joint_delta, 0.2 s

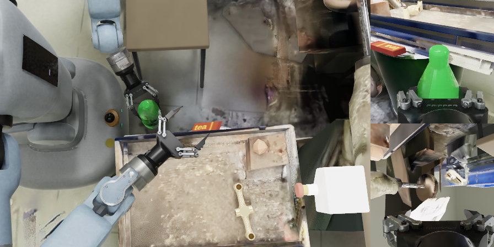R joints -115 -10 53 130 -108 -20 -9, 460 -117 721, 74 65 -17, -67 75 0, 103. L joints -7 -41 97 -117 -55 -6 -25, 310 -37 447, 39 -74 -54, -88 -47 0, 74. Camera 421 -296 1656, 1 18 -98, 100 -5 0

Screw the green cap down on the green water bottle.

R501477511496493519518501 L500500500500500500500459
